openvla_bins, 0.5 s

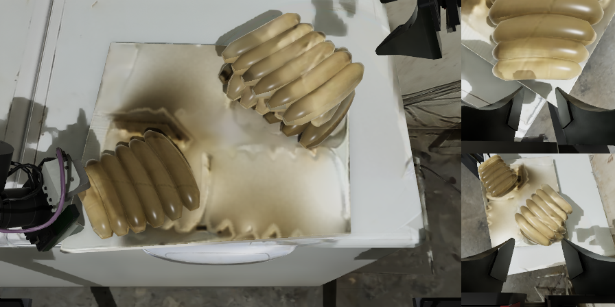R 215 -184 588, -84 7 54, 18 -90 39, 87. L -273 100 730, 56 0 83, 49 80 -33, 58. Camera 773, 2 -38 -93

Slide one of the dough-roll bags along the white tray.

128 128 128 128 128 128 255 154 102 123 151 159 135 171
